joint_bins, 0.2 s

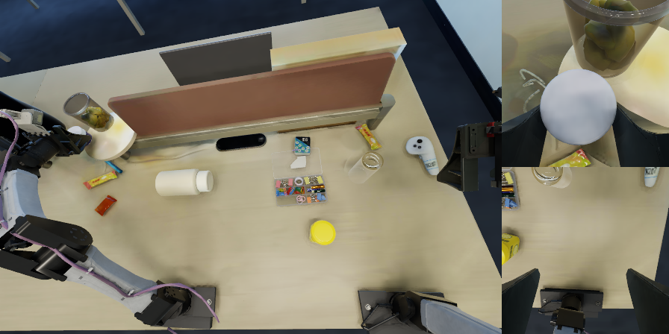R joints -10 85 110 -88 -7 -11, 273 -348 315, 46 3 -89, 4 -100 -2, 87. L joints 45 135 127 -25 44 25, 508 669 198, 92 -7 -40, -8 -100 -1, 60. Camera 149 -11 715, 37 14 -92, -1 -99 -15

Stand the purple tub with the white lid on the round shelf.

128 128 128 128 128 128 254 128 128 128 128 128 128 125
